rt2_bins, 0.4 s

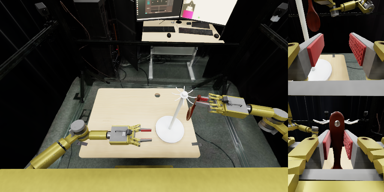R 414 -267 388, 22 97 -1, 97 -22 0, 22. L 304 -28 235, 0 -100 0, -100 0 0, 44. Base. Camera 62 1 880, 61 0 -79, -1 -100 0

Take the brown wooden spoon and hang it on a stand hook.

0 129 134 129 128 128 128 255 128 128 128 128 128 128 118 128 128 128
